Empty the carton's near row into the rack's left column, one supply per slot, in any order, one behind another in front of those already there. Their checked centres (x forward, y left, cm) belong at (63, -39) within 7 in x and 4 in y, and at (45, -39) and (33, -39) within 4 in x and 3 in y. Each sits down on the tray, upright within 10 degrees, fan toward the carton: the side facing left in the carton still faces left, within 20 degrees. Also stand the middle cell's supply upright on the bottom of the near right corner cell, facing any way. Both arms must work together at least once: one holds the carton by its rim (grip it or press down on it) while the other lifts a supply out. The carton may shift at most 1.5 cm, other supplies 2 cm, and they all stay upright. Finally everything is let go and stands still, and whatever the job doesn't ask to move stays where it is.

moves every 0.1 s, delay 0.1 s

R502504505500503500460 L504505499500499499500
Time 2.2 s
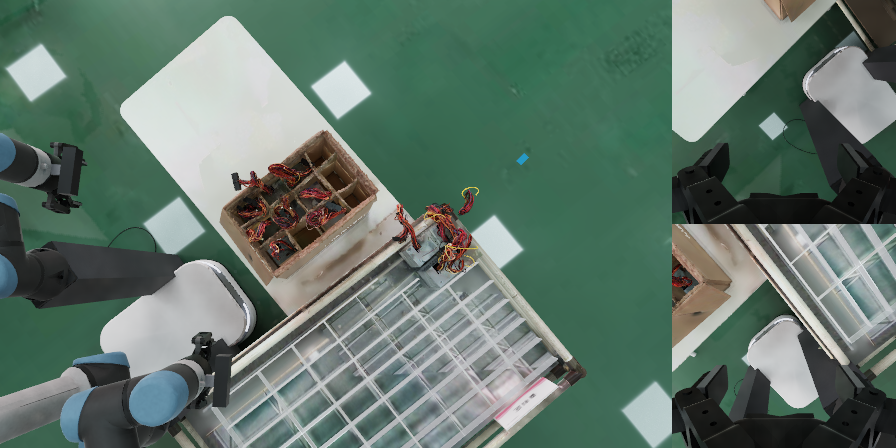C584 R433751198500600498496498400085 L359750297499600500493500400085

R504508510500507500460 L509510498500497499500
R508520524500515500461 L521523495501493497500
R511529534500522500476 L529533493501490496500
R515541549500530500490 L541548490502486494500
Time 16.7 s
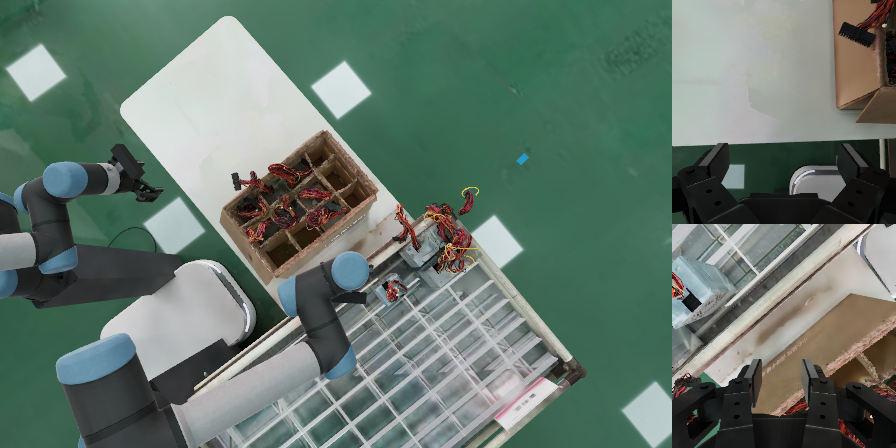C584 R507799252498600503400498506033 L374804314526594521562501421085

R430519534499505499500 L491496505
R429519534499505499500 L496498502
R429519534499505500500
R429519535499505500500
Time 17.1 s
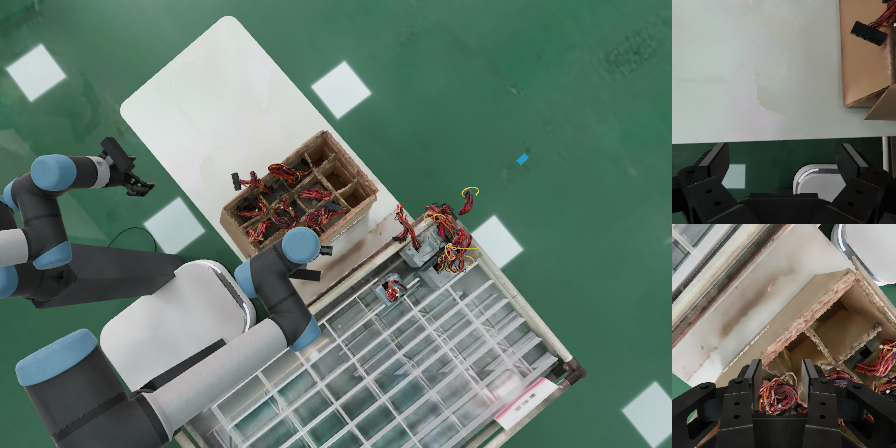C584 R481806265499600502401499513033 L371803317526594521562501421085

R430519534499505500500
R430519534499505499500
R442524527499504500500
R454530521499503500500
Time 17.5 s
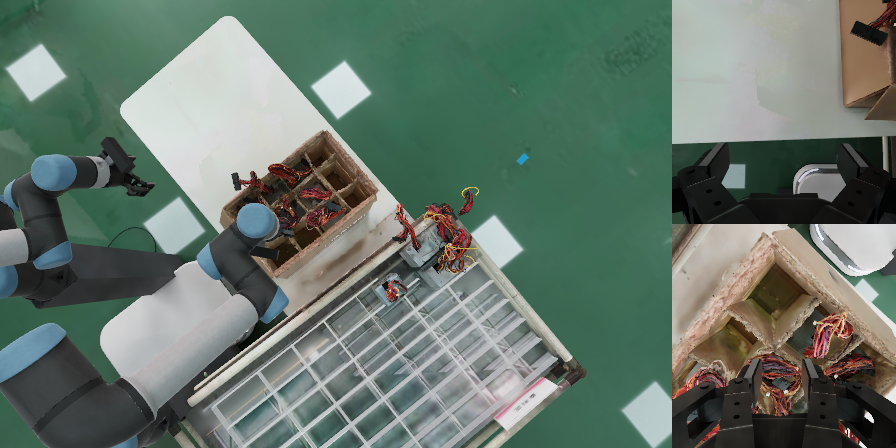C584 R457813278499600501402499519033 L371803317526594521561501421085

R475529510
R487525504
R497514499
R497508499
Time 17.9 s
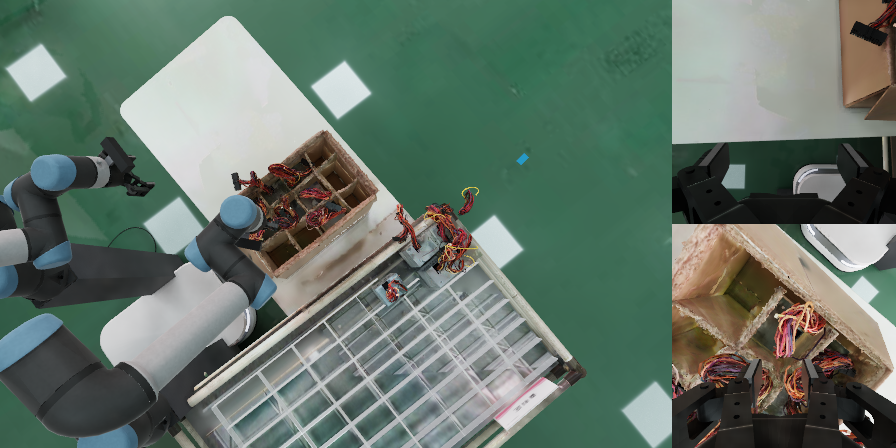C584 R448821282500600501402499521033 L371803317527594521561500421085

R498503499
R498503499
R498503498
R498502498
R498502499
R499501499
R499501499
R499502499
R499502499
R499501499
R499501499
R499501499
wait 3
R499508499
R499514500
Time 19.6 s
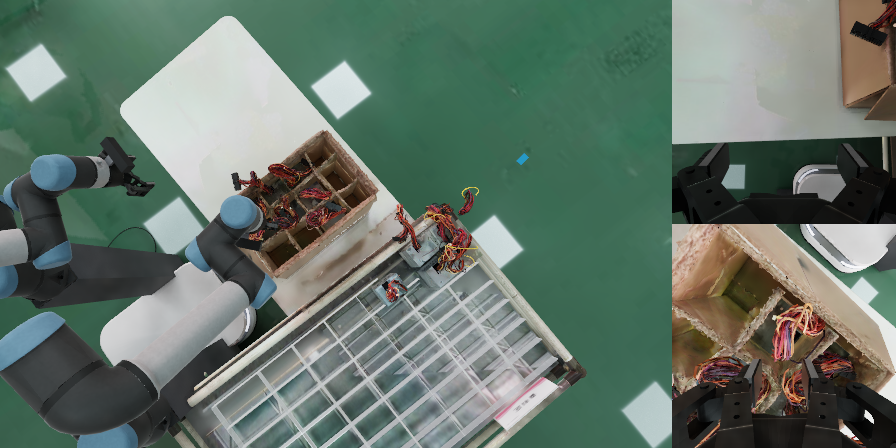C584 R448823282499600500402499521033 L371803317527594521561500421085

R500527500
R500534500500501500500
R500537499
R499532499
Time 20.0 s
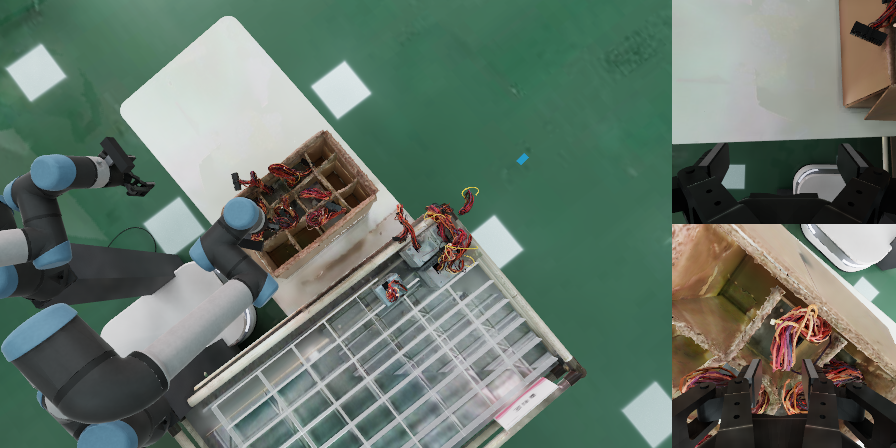C584 R448832282499600500402499521033 L371803317527594521561500421085

R499524499
R499519499
R500510499
R500506499
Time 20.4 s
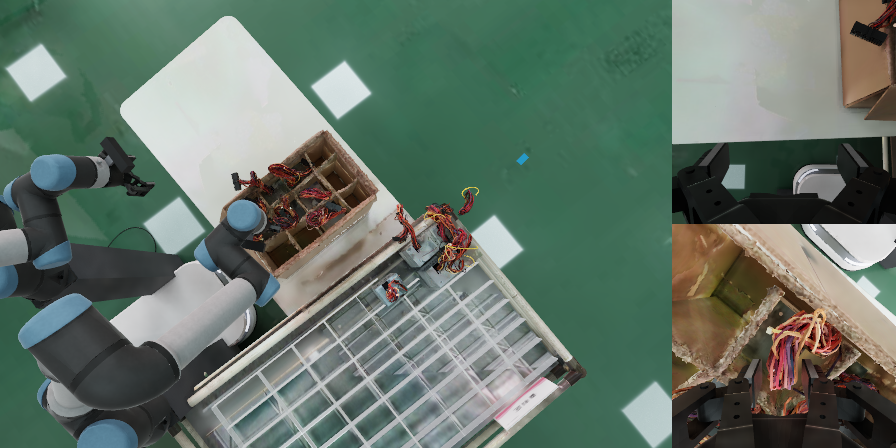C584 R448839282499600500402499522033 L371803317527594521561500421085

R500502499
hold
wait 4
R500500500500500500467
R500500500500500500467
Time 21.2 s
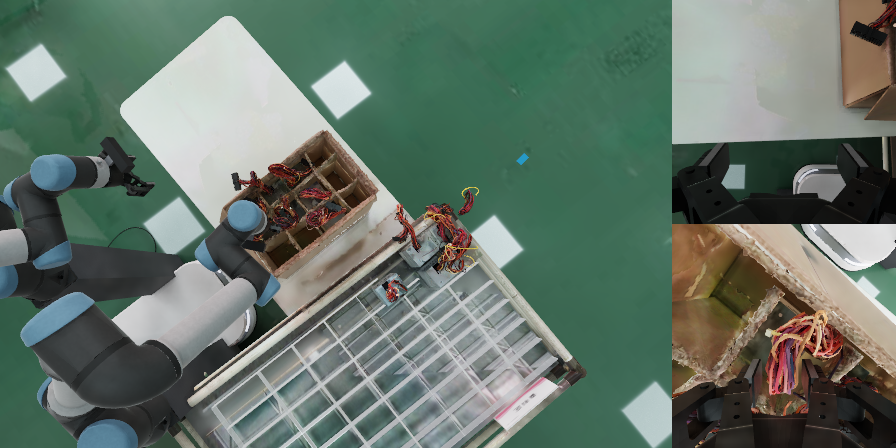C584 R447840282499600500402499522033 L371803317527594521561500421085

R500500500500500500468
R500500500500500500483
R500499500500500500487
R500498500500500500487
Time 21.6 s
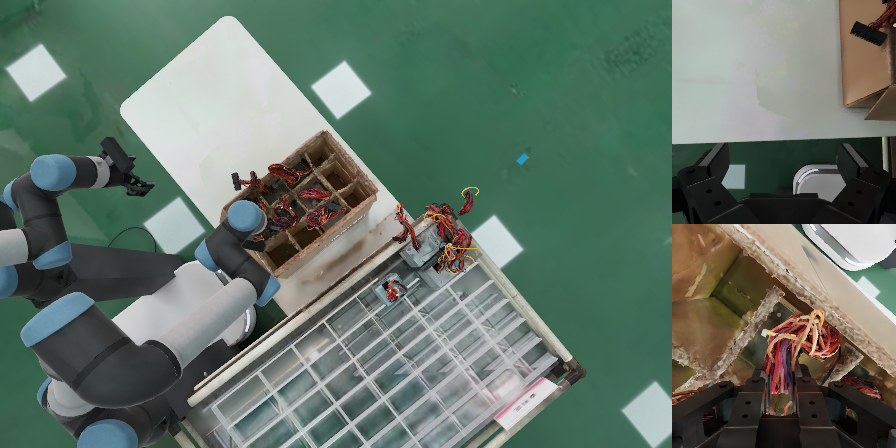C584 R447840282499600500402499522014 L371803317527594521561500421085

R500494500500500500487
R500489500
R501476500
R502465501
R501448501
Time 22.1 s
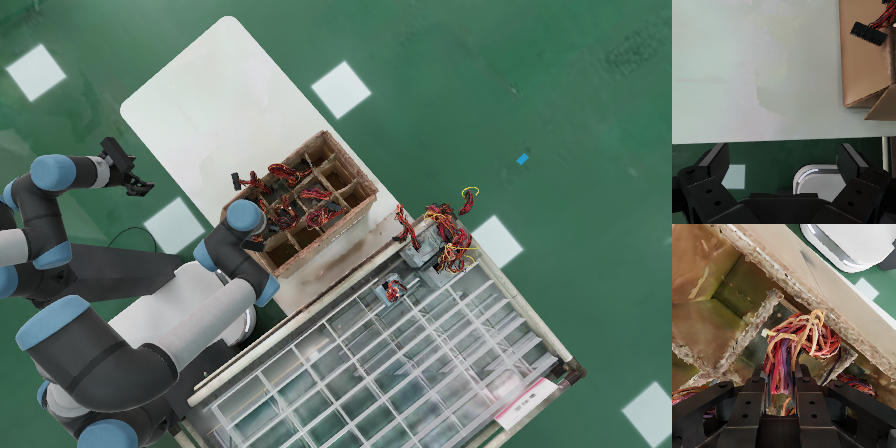C584 R447838282499600500402499522014 L371803317527594521561500421085

R500438501
R500427501
R501423502
R501419503
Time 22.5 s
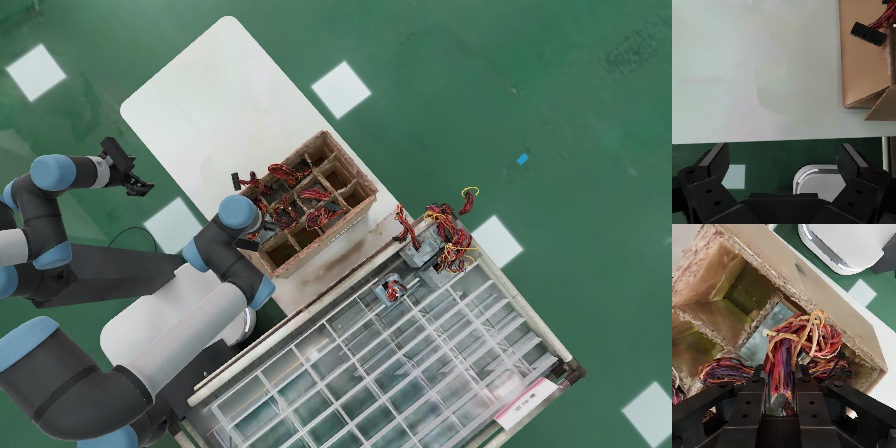C584 R447816281499600499402499522014 L371803317527594521561500421085

R501419503
R501419502
R500420502
R508423494
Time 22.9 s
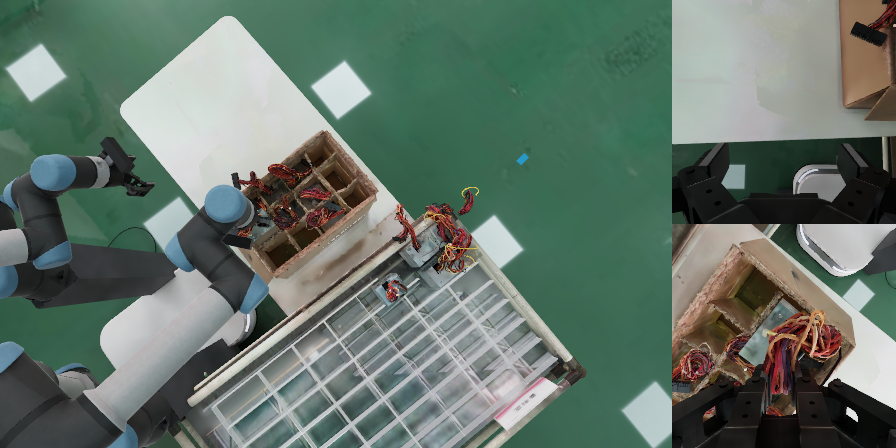C584 R447789281499600499402499522014 L371803317527594521561500421085

R516427485
R534451467
R546473454
R555494445
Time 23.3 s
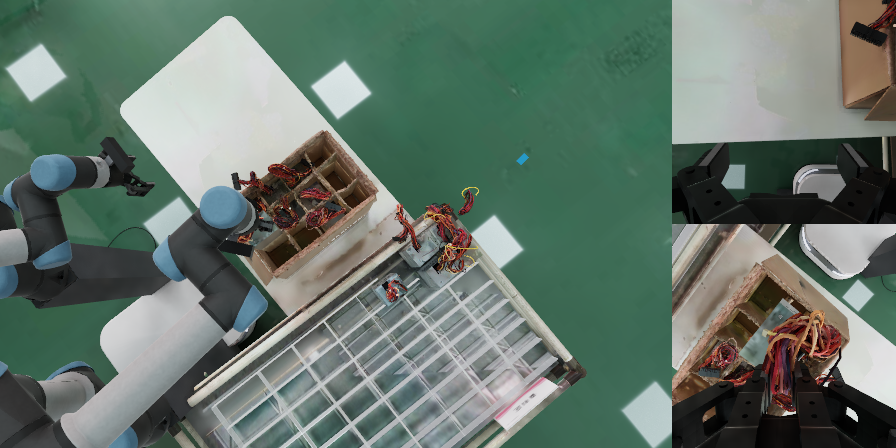C584 R454768274499600500402499522014 L371803317527594521561500421085

R555498444
R554503443
R554503443
R555503443
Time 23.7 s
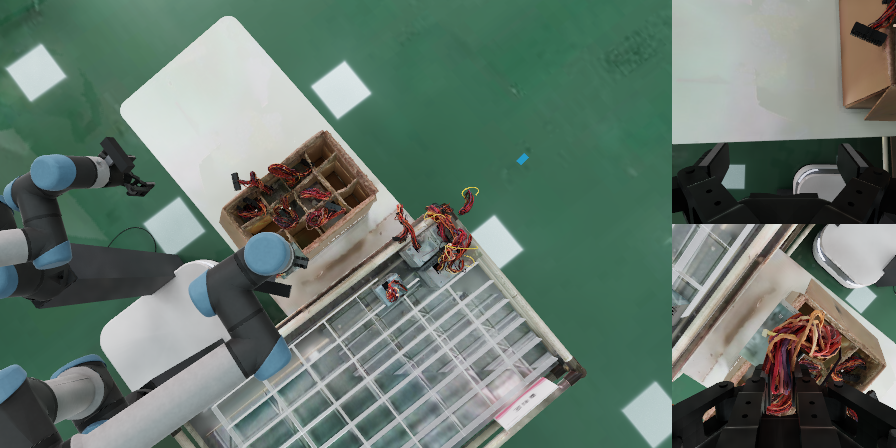C584 R474770253498600500402499522014 L371803317527594521561500421085

R555503444
R555504443
R555505443
R553511446
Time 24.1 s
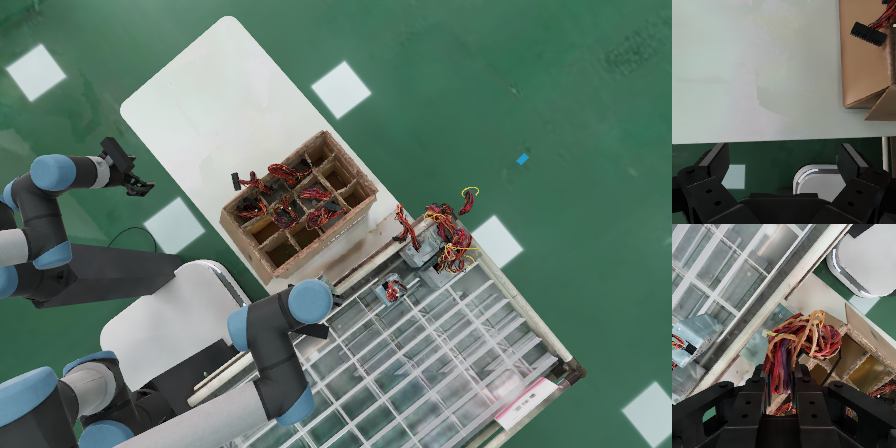C584 R494772232499600500402499522014 L371803317527594521561500421085

R551518449
R541532461
R531541471
R517544485
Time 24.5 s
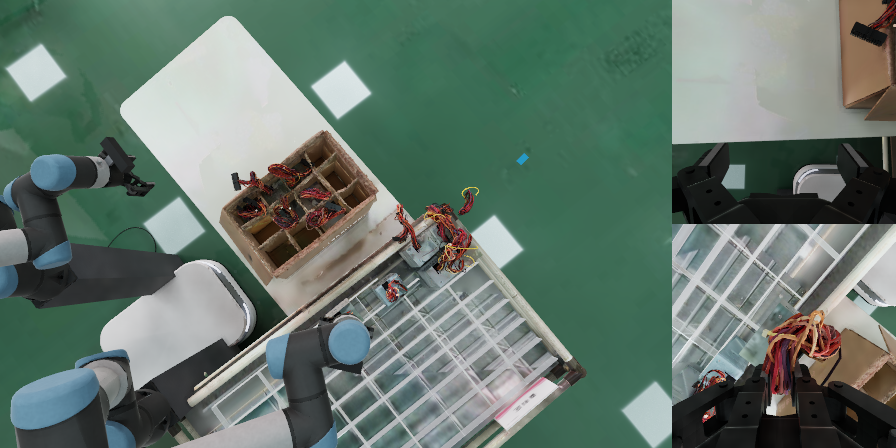C584 R510781215499600500402499522014 L371803317527594521561500421085

R510539491
R504526498
R502517499
R501506500
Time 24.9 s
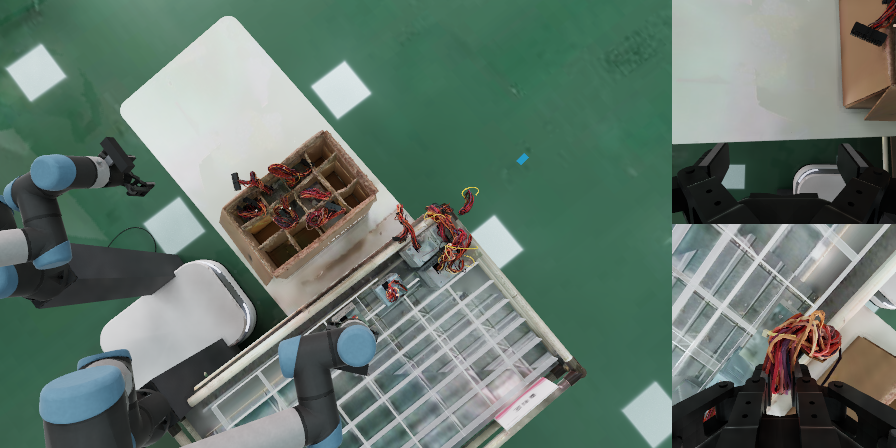C584 R513795212499600500402499522014 L371803317527594521561500421085

hold
R501498500
R501498500
R501498500
R501498500
R501498500
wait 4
R500503501
R499506501499500499490
R498513501
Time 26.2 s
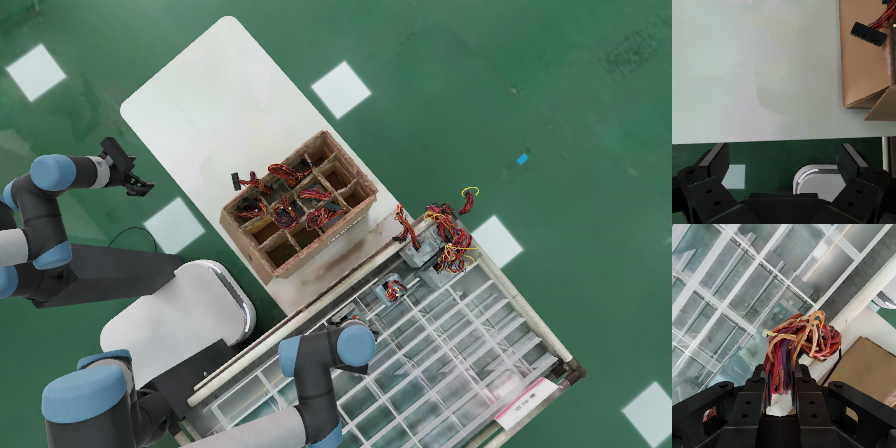C584 R513796212500600500402500522014 L371803317527594521561500421085

R496518501498500499490
R496525501
R497528501
R498529501
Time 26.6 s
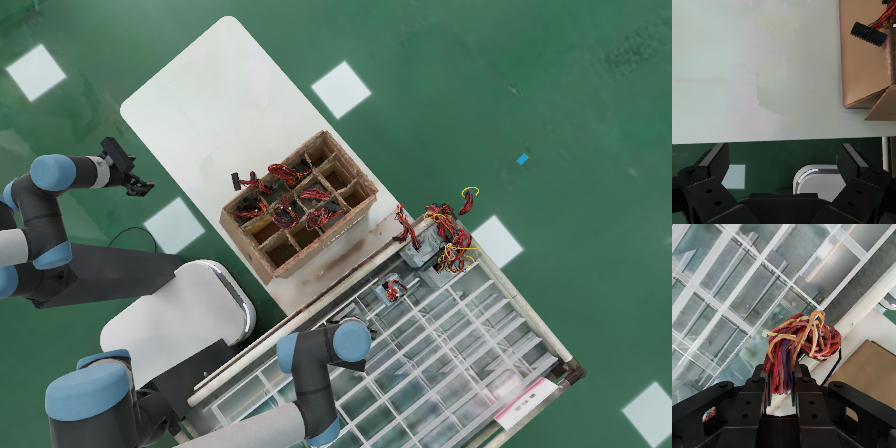C584 R513802212502600499402502522014 L371803317527594521561500421085

R497527501
R497521500
R497516500
R497510501
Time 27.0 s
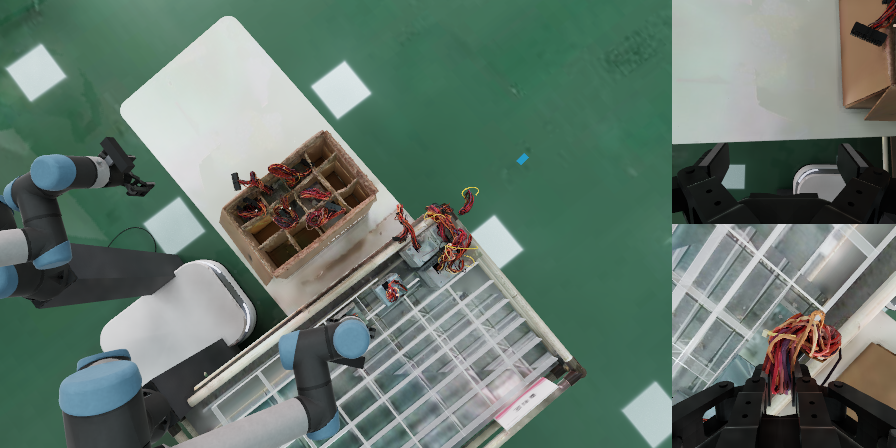C584 R513809212502600499402502522014 L371803317527594521561500421085

R497507501
R497505501
R497505500
R497505500
R497505500
R497505501
R497505500
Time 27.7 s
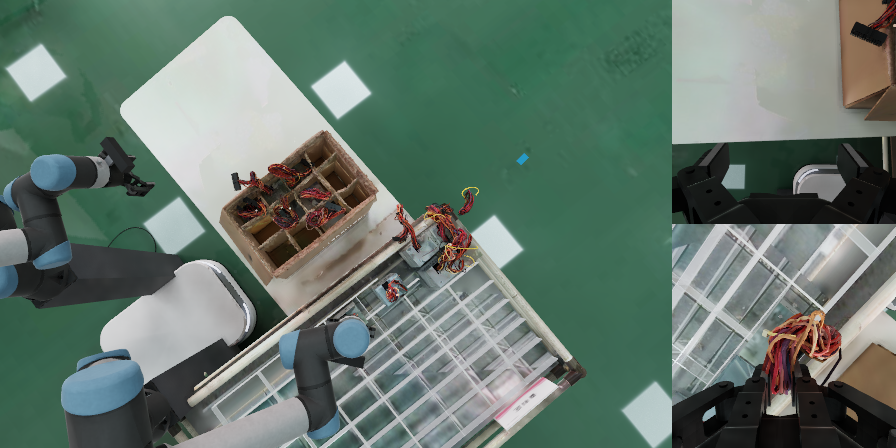C584 R513810212501600499402502522014 L371803317527594521561500421085

R498503500
R498503500
R498502500
R498502500
R499502500
R499502500
R498502500
R498502500
R499502500
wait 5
R499501501500500500514
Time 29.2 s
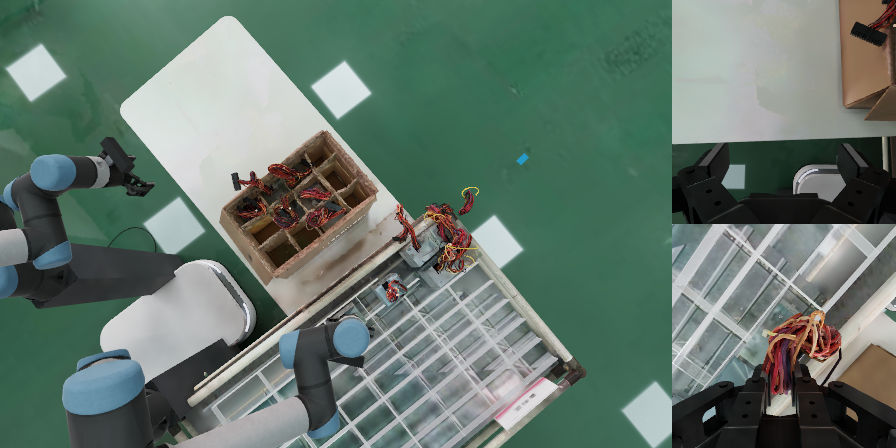C584 R513811212501600499402501522014 L371803317527594521561500421085

R499501501500500500509
R499501500500500500509
R499500500
R499493500
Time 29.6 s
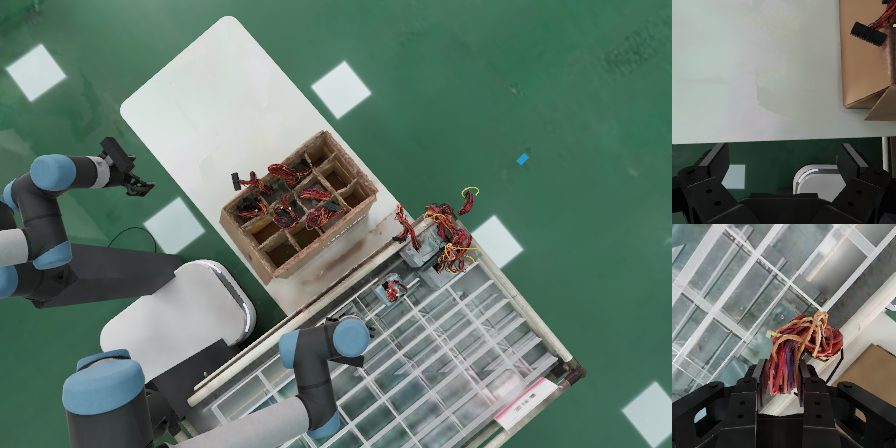C584 R513811212501600499402501522024 L371803317527594521561500421085

R499486500
R498467502500499500500
R496453504500498500500
R477462524500486500500
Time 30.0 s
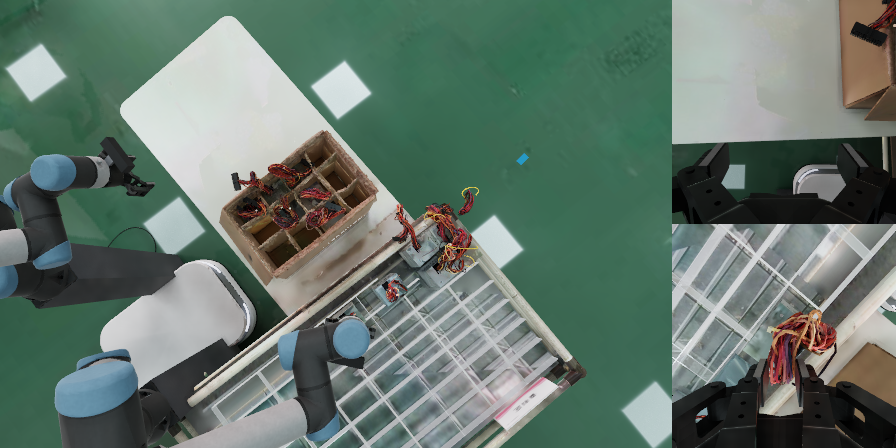C584 R512804212501600499402501521023 L371803317527594521561500421085

R459483542500475500500
R444505557500465501500
R443513558500465501500
R442518559500464501500
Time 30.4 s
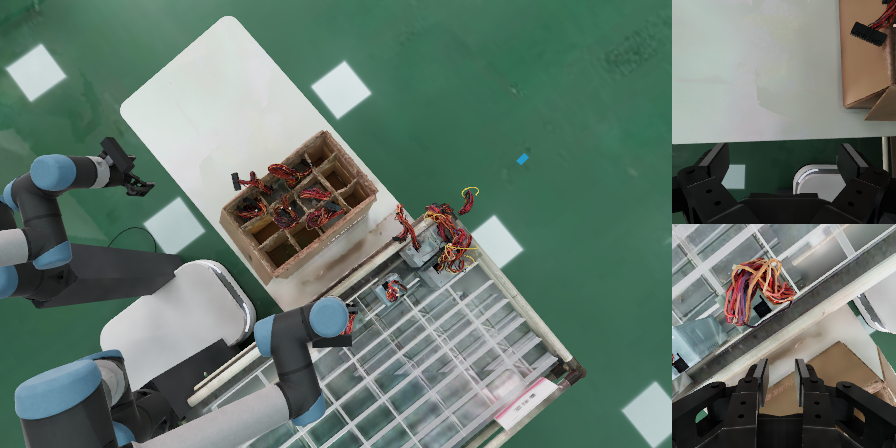C584 R498799227501600499400500490023 L371803317527594521561500421085

R442519559501465500500
R442518558501464500500
R441520558500464501500
R441520558499464501500
